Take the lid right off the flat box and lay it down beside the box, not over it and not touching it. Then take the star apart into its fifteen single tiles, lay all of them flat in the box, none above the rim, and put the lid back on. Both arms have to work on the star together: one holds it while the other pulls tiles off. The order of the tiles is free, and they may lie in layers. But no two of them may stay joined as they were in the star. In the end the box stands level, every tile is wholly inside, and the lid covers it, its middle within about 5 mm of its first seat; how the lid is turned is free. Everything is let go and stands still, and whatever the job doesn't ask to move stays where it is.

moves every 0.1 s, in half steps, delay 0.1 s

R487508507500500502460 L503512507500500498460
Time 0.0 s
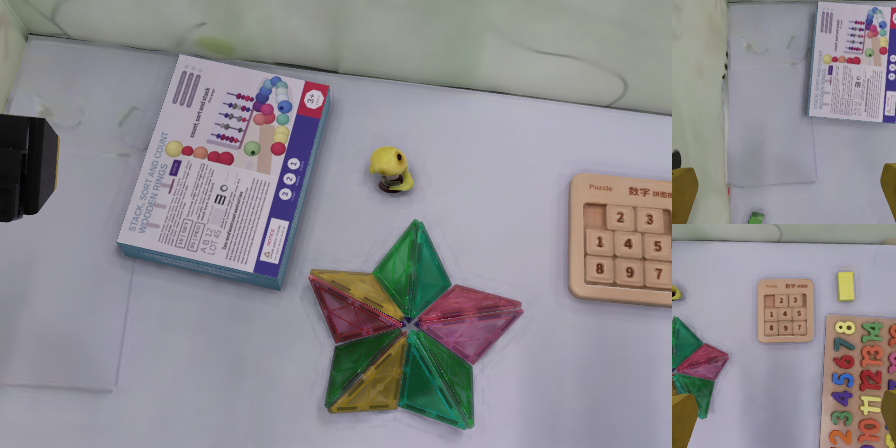C569 R574627298505588548600500490095 L437630313504589546599502489094

R474516513501502504460 L509526517499502496460
R454530523501502506460 L516546531498502490460
R440536528503506507478 L521556547500504488479
R452526524505508505488 L521544547502504487489
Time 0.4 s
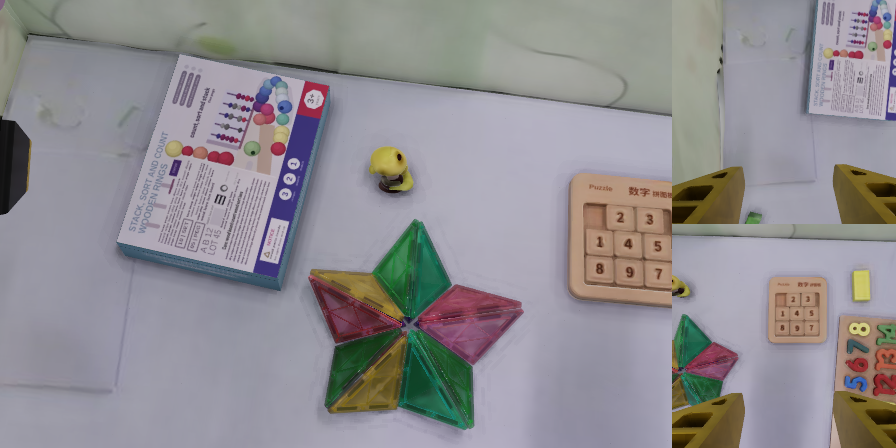C569 R567633301500589546600503494035 L437636315505590542599499489035

R452522528507512505500 L527546554503504485500
R452522534509514506500 L530546559505504485500
R440530536507512507500 L535556563505506483500
R457522529507512507500 L531544553505506485500
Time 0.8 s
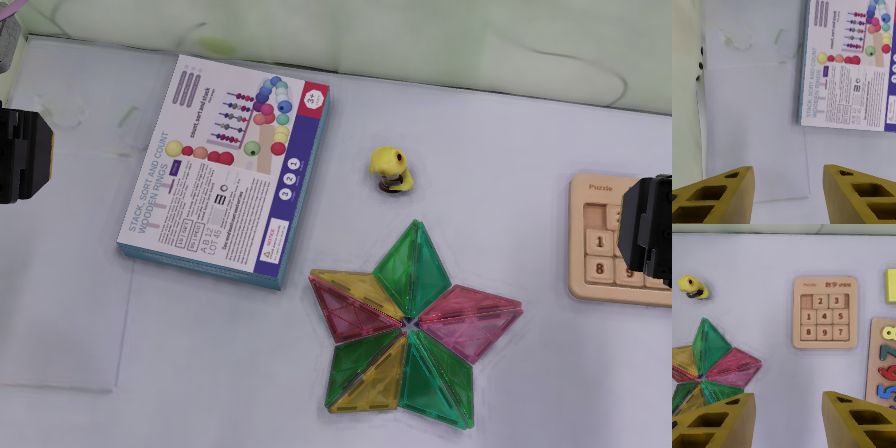C569 R559638304498589546600506493034 L439644320510591541599495487035

R457520533507514507500 L531544553505504483500
R452526538507514507500 L533546557505504483500
R439538542505512507500 L537556562502506481500
R452534536503512506500 L533550553503506483500
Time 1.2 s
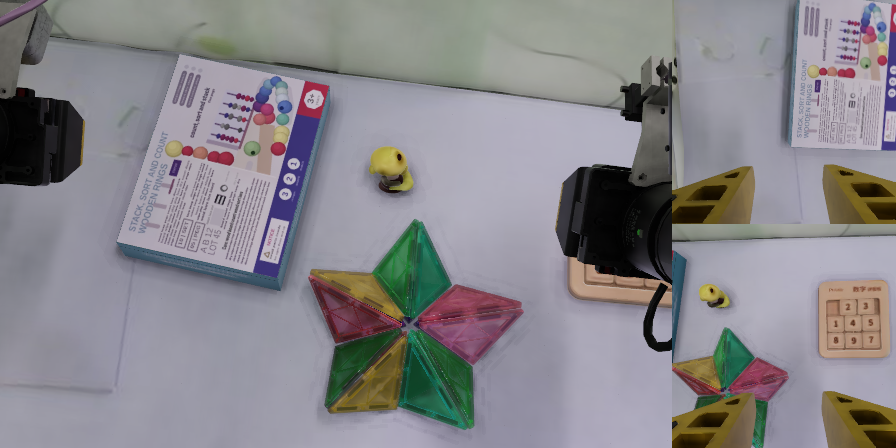C569 R550642308496587548599510491034 L442653327516591539598489486035

R454532537505514505500 L531548553503506483500
R451530540505514507500 L533548553505506483500
R439538542505512507500 L538558560502506481500
R452532538503510506500 L534552548501506484500
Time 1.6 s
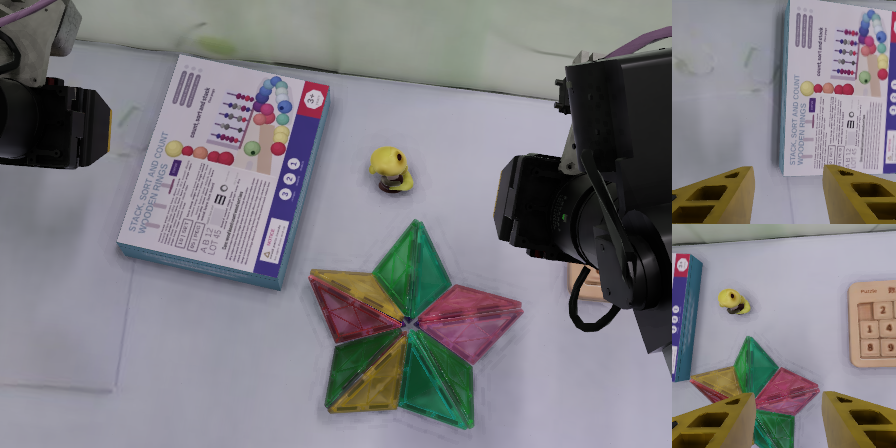C569 R540648313494587549599513489034 L445662334522590537597483484035

R452534538505512507500 L534548546503504483500
R449532541507512507500 L531546545505504483500
R437540543505510507500 L534554548502506481500
R450534536503510506500 L530548541501506484500
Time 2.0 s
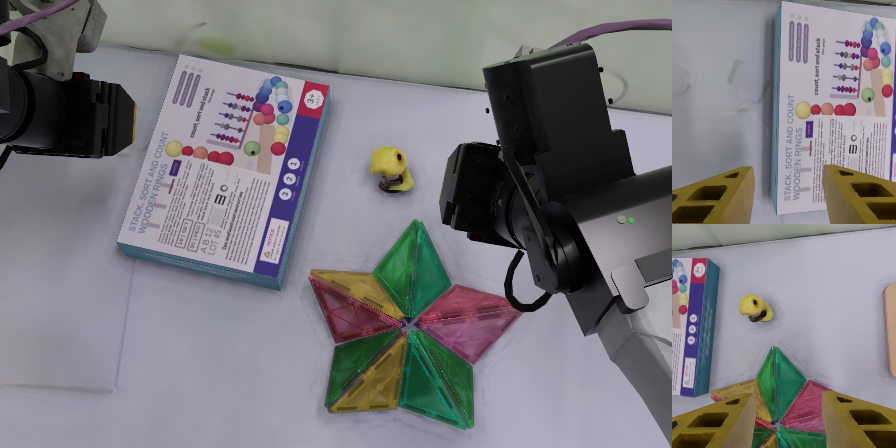C569 R531654317491586550598517487034 L448671340528589536596477483035

R450534538505512507500 L529544533501506485500
R448534539505512507500 L526538530503504485500
R437540541505510507500 L526540530501504485500
R450536534503510506500 L525536524499504486500
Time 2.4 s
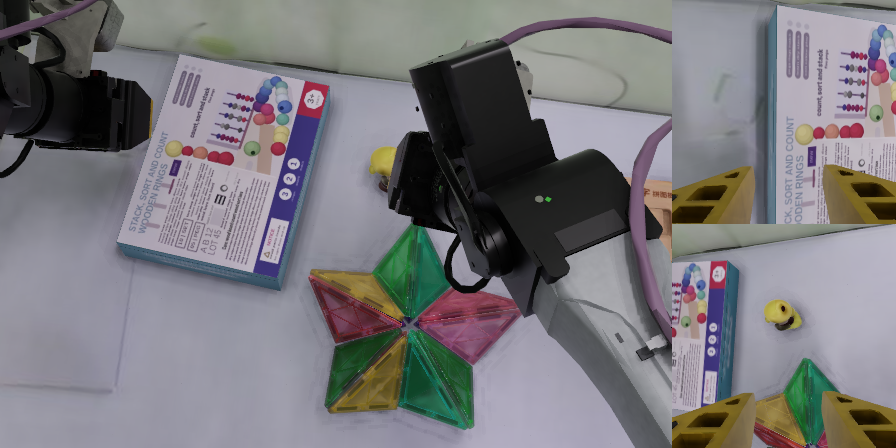C569 R522660322489586550597521485034 L450678344533588535594472482035

R450532536505510507500 L521532516500504488500
R447528541507510507500 L521526512502504489500
R435534545508510509500 L518526511502504489500
R445526539507508507500 L518524507500504490500
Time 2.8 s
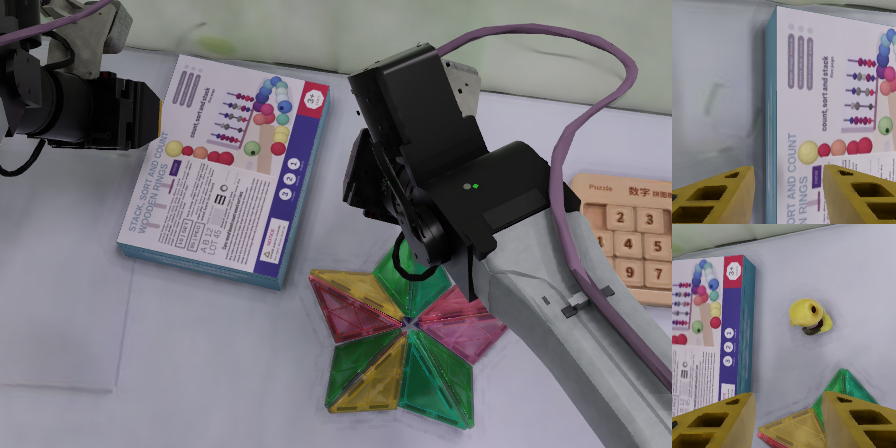C569 R513668326487586550596524483034 L451683347535587535593469482035

R443522544510510508500 L515518505500504490500
R442516550512510510500 L515510503500504492500
R437520551512510510500 L513506502501502494500
R451516540509508506500 L511508502499502494500
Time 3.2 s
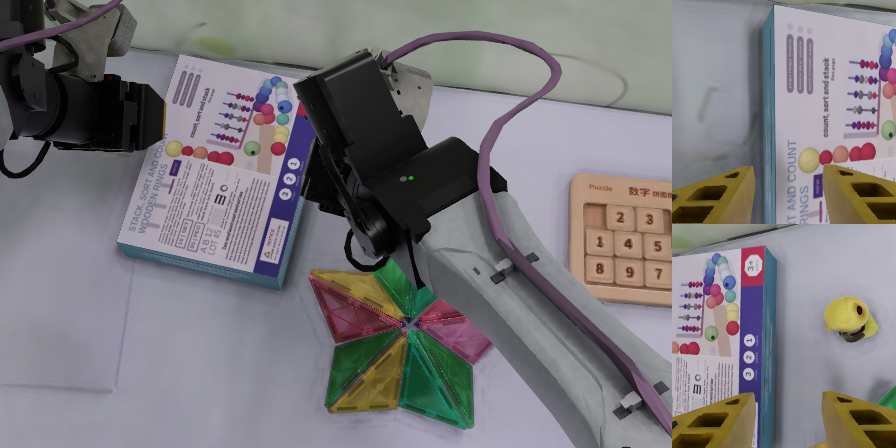C569 R502676331485585550594528482034 L452684347537586535593468481035

R460516534509508506500 L510508500499502494500
R468510533509508506500 L510506500
R468510533509508504500 L508504498
R469512528507506503500 L504502499
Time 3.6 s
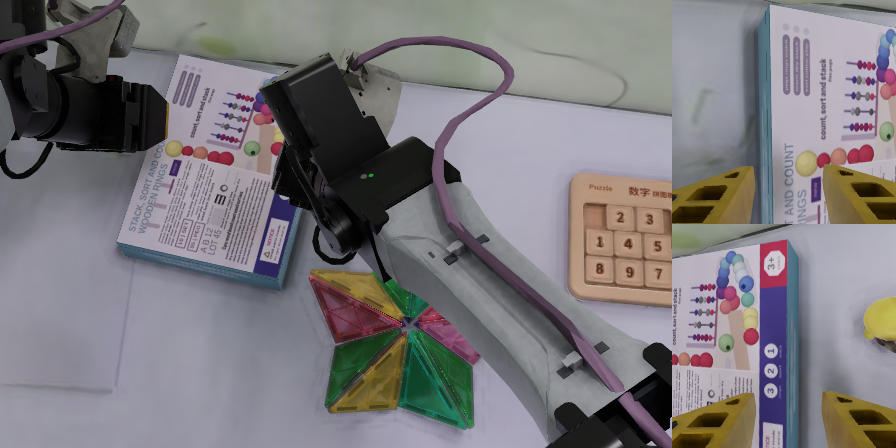C569 R497680334483584551593530480034 L453685347539585534592466480035

R474508525507506503500
R482506522507506503500
R486506521507506503500
R487508519506504501500
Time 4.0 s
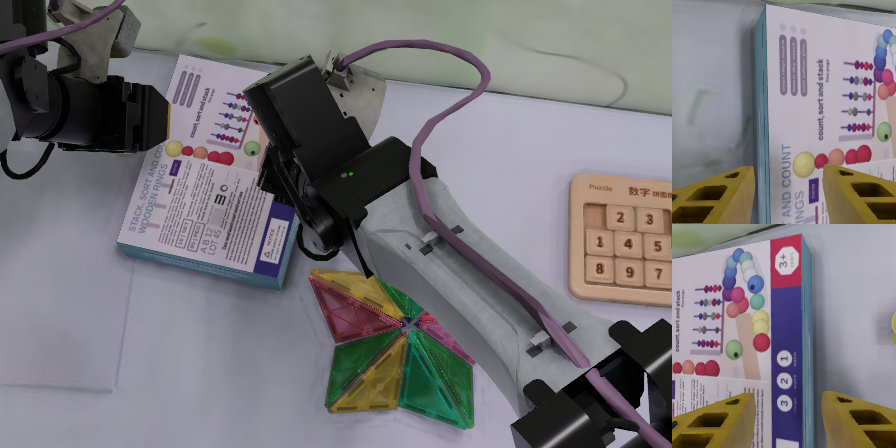C569 R495682335483584552593532480034 L453685347540585534592465480035

R487510517506504501500
R487514515504504501500
R490510512
R494508509
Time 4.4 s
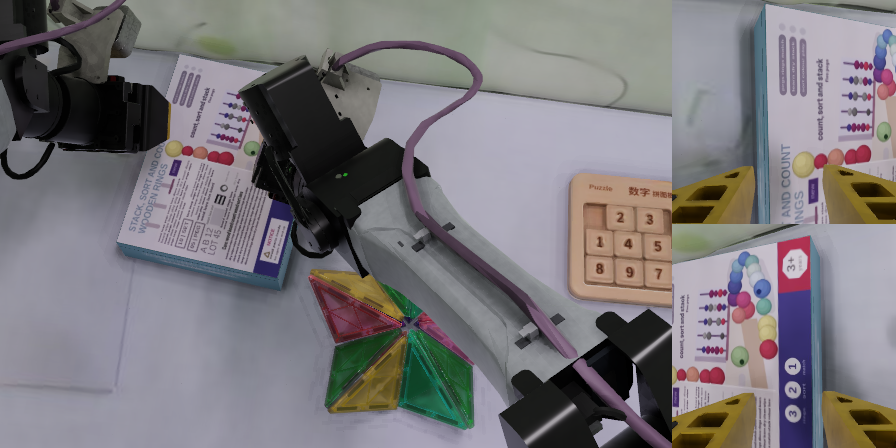C569 R493684337482583553592534480034 L453685347540585534592465480035

R495504507
R497504507
R497504505
R497504505
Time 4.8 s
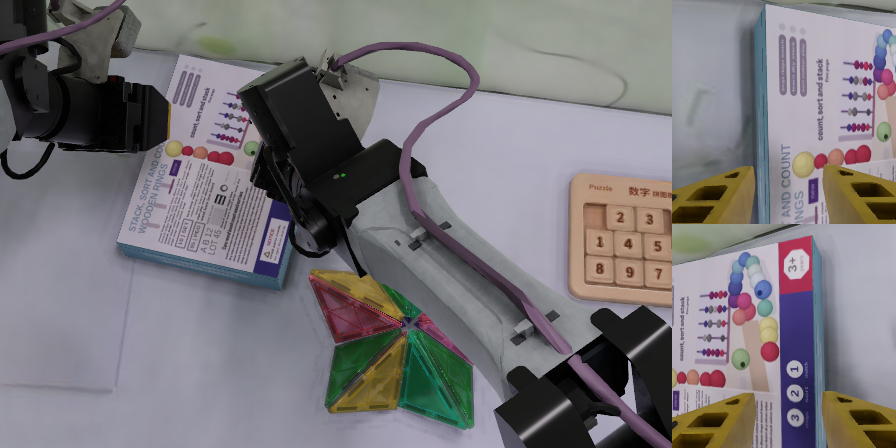C569 R493685337482582554592534479034 L453685347540585534592465480035

R499500504
R499496506
R499494506
R499494504
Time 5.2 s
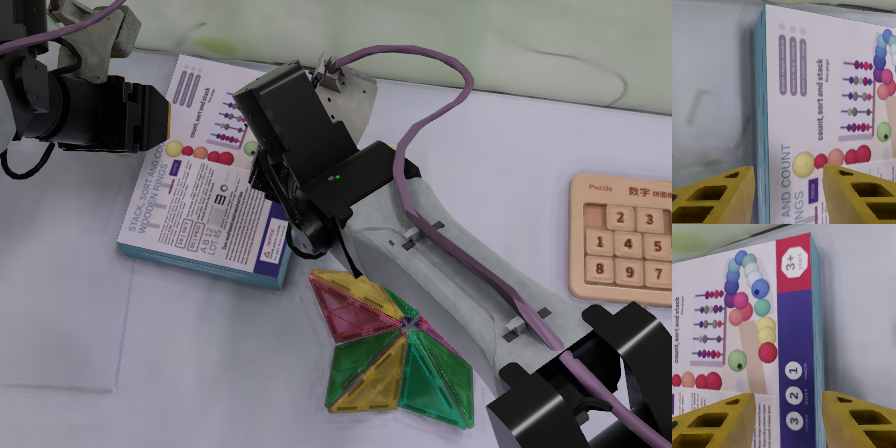C569 R493685338483582554592533479034 L453685347540585534592465480035

hold
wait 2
R504514499 L502510498
R504526501 L504518497
R506530501 L504518497
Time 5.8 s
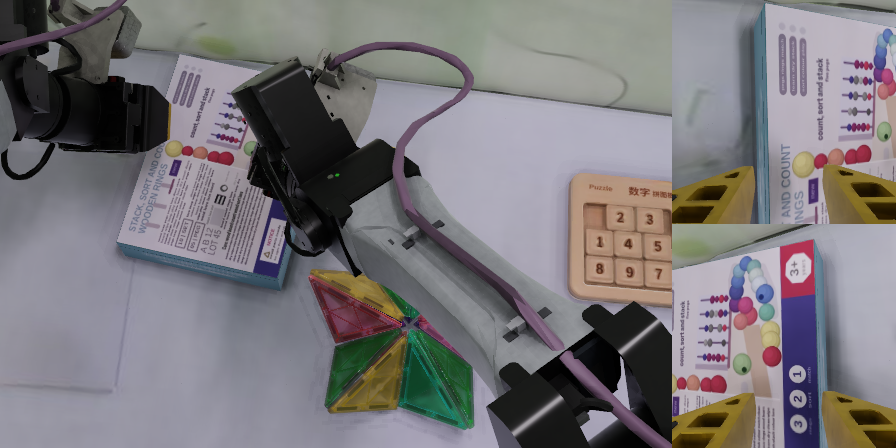C569 R492685339482581555592534479034 L454686347540585534592465480035

R509538496 L502520500
R511540492 L499518504
R509538492 L499516506
R507536493 L499516506
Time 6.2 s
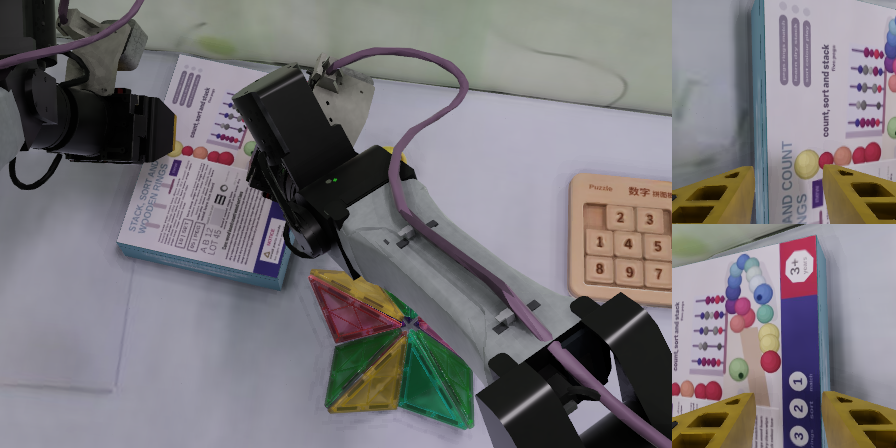C569 R492688339482581556591534479034 L454690346540586533591465480035

R507534493 L499516506
R507532493 L499512506
R507530493 L503510506
R505528493 L505508505
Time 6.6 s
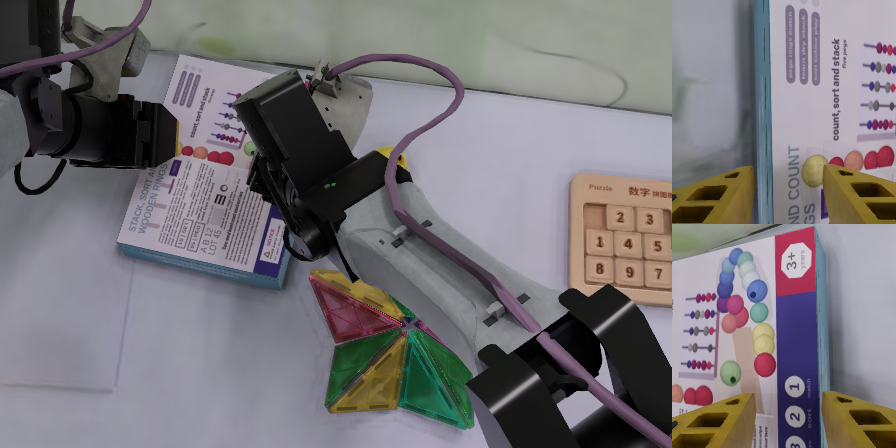C569 R492690339482581556591535479034 L454692346540586533591465480035

R506524491 L505506503
R506522491 L501504504
R508518490 L497502505
R508518488 L497500505
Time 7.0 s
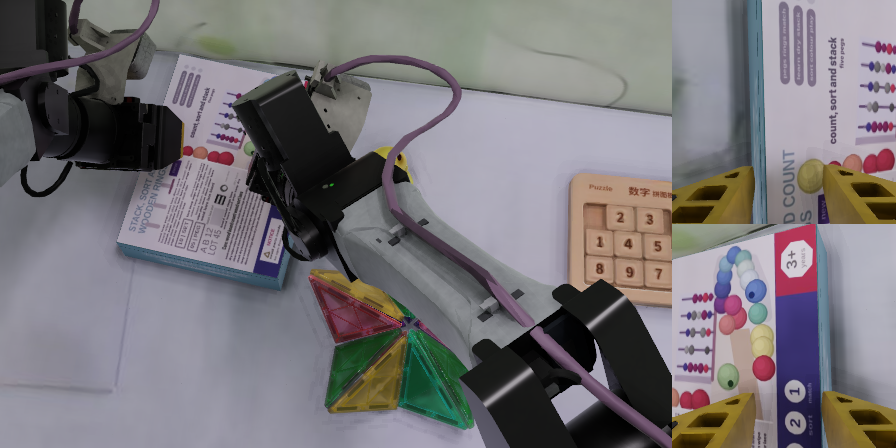C569 R491691340482581556591535479034 L455693346540585533591465480035

R508518488 L497500505
R508518488 L496500503
R506516491 L496500503
R505510493 L496502503
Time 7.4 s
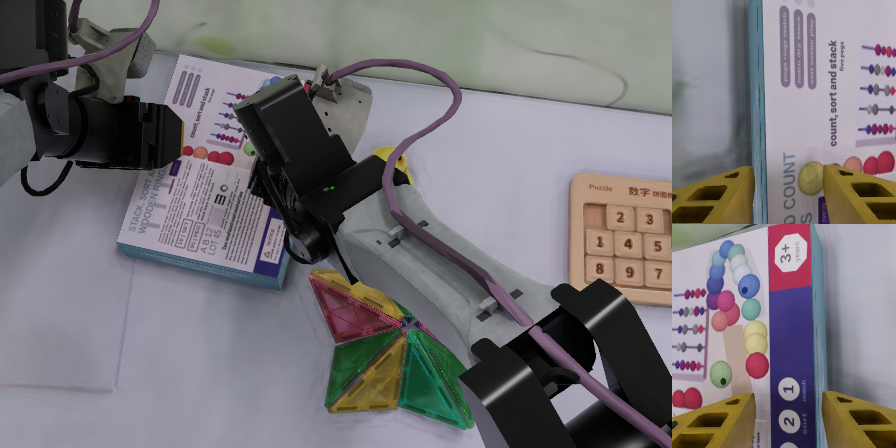C569 R492693339483582555592534479034 L455693346540585534591465480035

R504506497
R502504498
hold
hold
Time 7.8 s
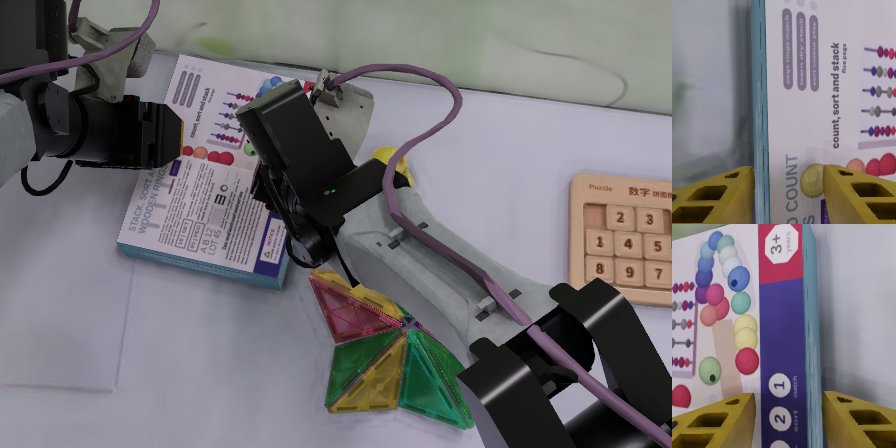C569 R492693338483582555592533478034 L455693347540585534592465480035

hold
R494500501 L506500497
R488500502 L511502496
R488500502 L511500496
R489496504 L508496500
R489488506 L503494504
R491486508 L503492504
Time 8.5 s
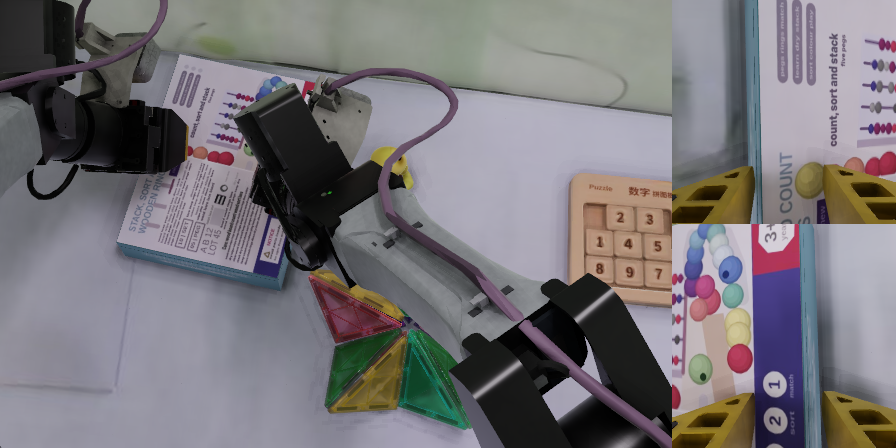C569 R492695338483583553592532478034 L456694346540586533592465481035

R491486508 L503492504
R491486508 L502492502
R491486506 L502492502
R494492503 L502494502
L500494502
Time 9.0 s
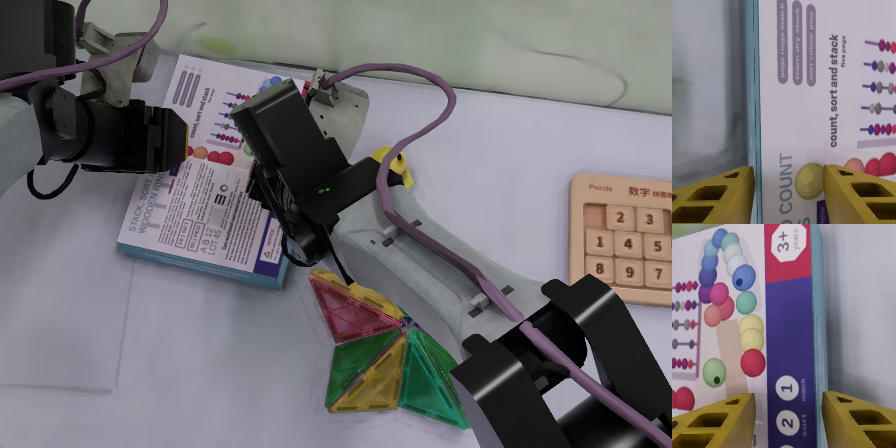C569 R491694339483582555592534479034 L456694346539586533592465481035

L500494502
L500494502
L500494502
L500494502
L500494502
L502494502
L500494502
L500494502
L502494502
L502494502
L500494502
L500494502
L500496502
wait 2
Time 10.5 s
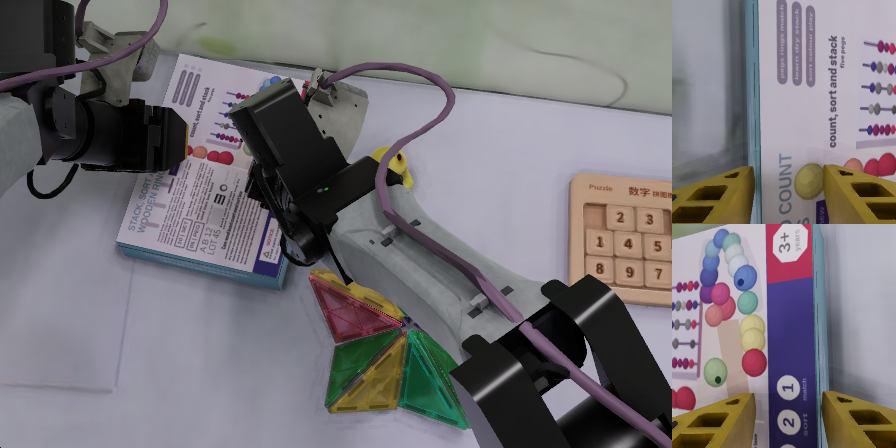C569 R491694339483582555592533478034 L456693346539586534592465481035

hold
R488494502503498504500 L510498498500502498500
R476490503503496506500 L519496494499504494500
R466484505506494509500 L526496489497506493500
R456478506507490515500 L534496485496508489500
R456472506507490515500 L534492487496508489500
R456466506507490515500 L532488488496508489500
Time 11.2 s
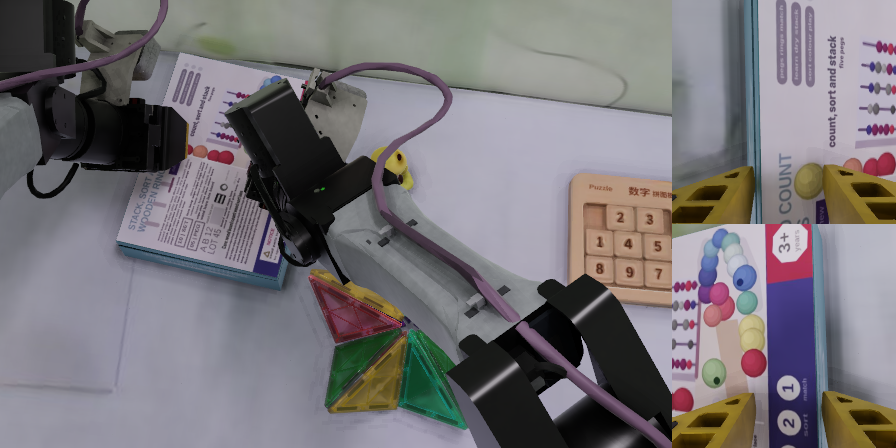C569 R491694339484582555592532478034 L456693346539585534592466480035

R457452508507492515500 L533476490496508489500
R455440511507492515500 L533464492494508489500
R457432508507490517500 L533454490494508489500
R456428504507490517500 L532452486494508489500
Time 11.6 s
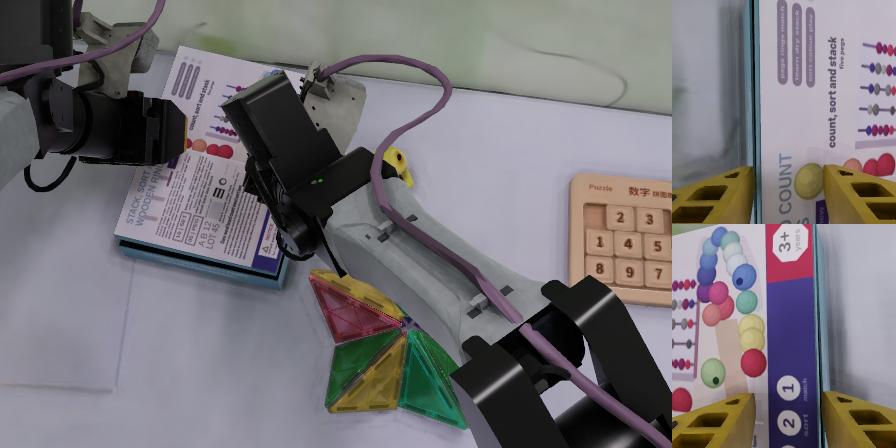C569 R491691340485582555592531478034 L456690347539585535592466480035

R457440480507490517500 L528470456492508489500
R455446460508490519500 L522490433490508490500
R454444442508492519500 L516500415488508490500
R453440436510492520500 L513510408484508489500
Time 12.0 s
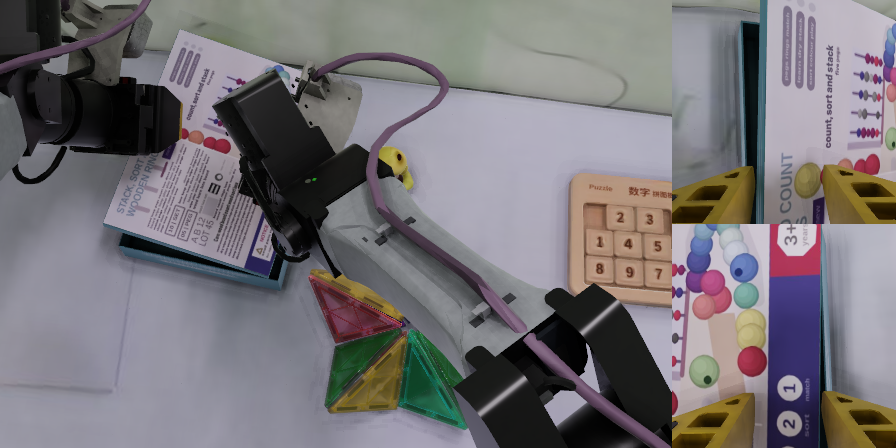C569 R490690336486584553593530478034 L457683345539584538592467478035

R449438439512494522500 L506514407484508489500
R449440439512496522500 L506518403486510489500
R450444434512498522500 L506518395486510489500
R452448432512500522500 L507518391485510487500
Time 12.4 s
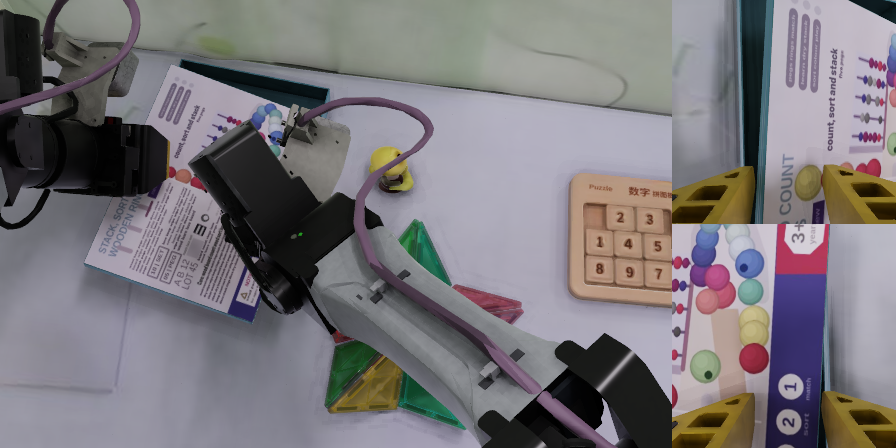C569 R487688324486584552593529478034 L454682334538584537592467479035

R455450427512500522500 L509516388485512487500
R457452425513502524500 L508518386485512485500
R457454425513502524500 L510518384485512485500
R459454424510504522500 L512518382484512483500
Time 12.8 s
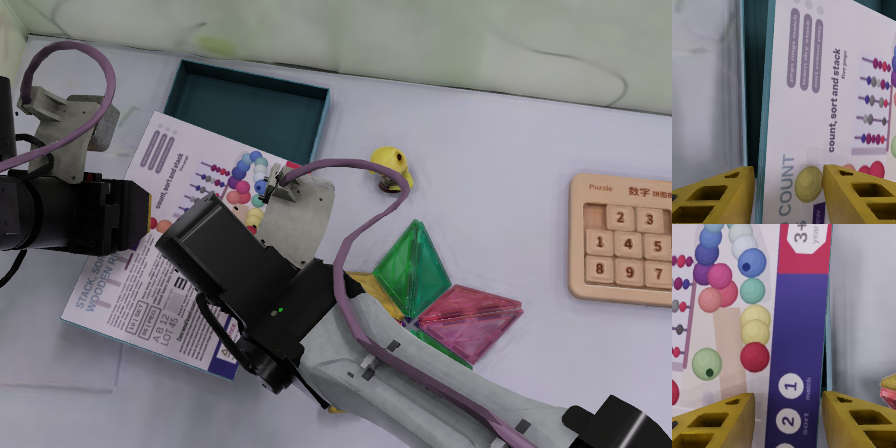C569 R484687310485584552593530479034 L451682321537585537593469479035

R460456428510504522500 L512516382484512483500
R462458428510506522500 L514516381484512483500
R466460429509506523500 L518518382482512481500
R468462431509508523500 L520518384482512479500
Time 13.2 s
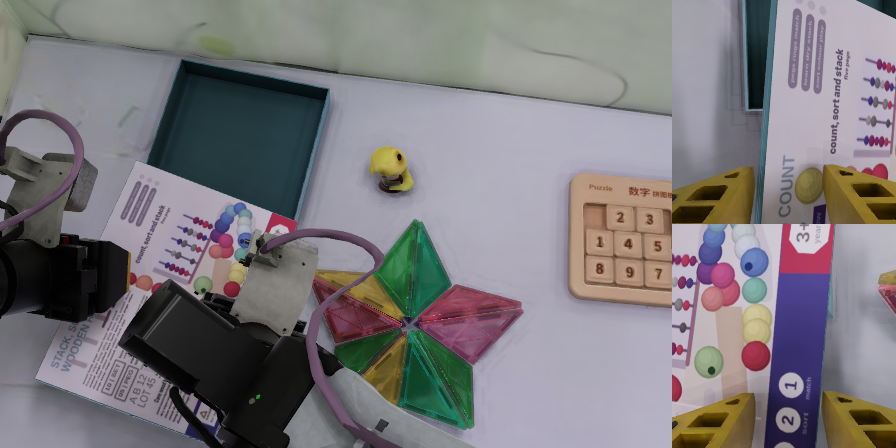C569 R480686295484583553593531479034 L447681306536585539593471478035

R469472437508508521500 L523528388480512480500
R470482441508508521500 L523536390479512478500
R472498450508508521500 L526550395479512478500
R473510456508508521500 L528558403481510477500
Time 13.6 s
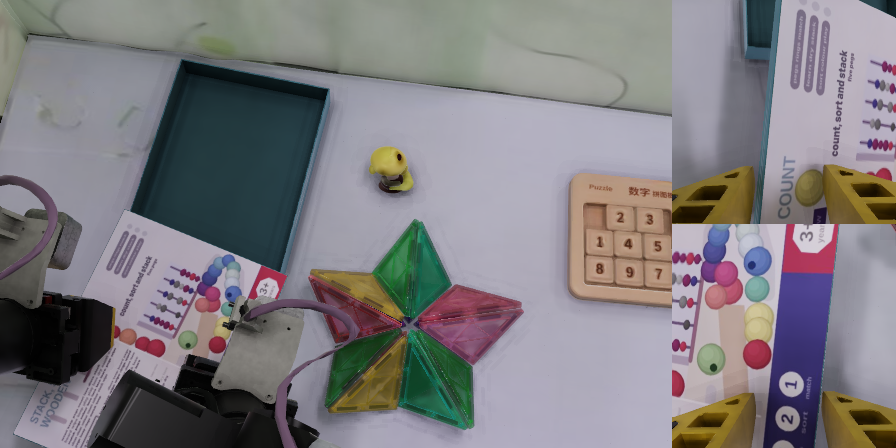C569 R477687284484583553593531479034 L445683296536585538593471477035

R475516474508508521500 L531562421481510477500
R475522487508508521500 L531560437484510479500
R474520503510508520500 L534552453486510478500
R474516511510508520500 L533544461488508478500
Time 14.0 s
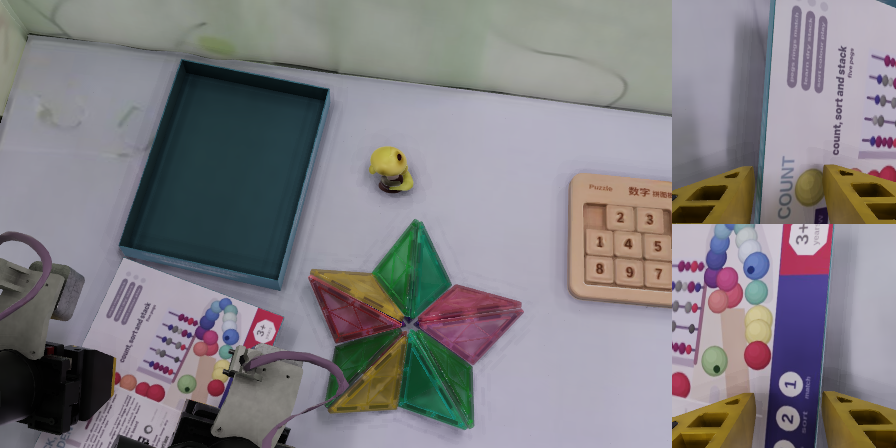C569 R477694276485584553592531477034 L444692288537586535592470477035

R476508515510506518500 L531536470490506480500
R479506516510506518500 L530532474490504480500
R485502515509504515500 L528528476490504482500
R491504514509504513500 L524524477491502483500
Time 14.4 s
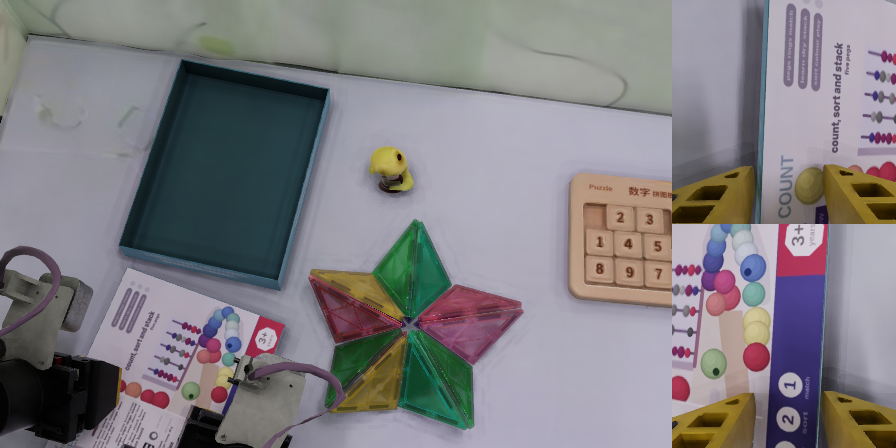C569 R477698276485583553592532476034 L444696288537586535592470475035

R498502513508504509500 L519518480491502485500
R504502509507504505500 L517516480491502485500
R512504508506504501500 L511516484491502487500
R520506506506504497500 L506514489494502489500
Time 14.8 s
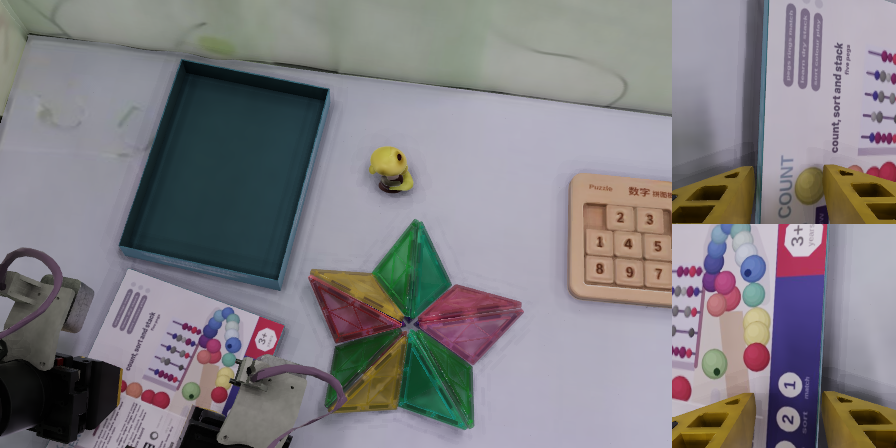C569 R477699276484583554591533476034 L444697288537586535592470475035

R525506505504504497500 L501510494494502489500
R531504504 L494506499494502491500
R527486505503504495500 L494488499495502493500
R523468504503502495500 L494468503497502494500
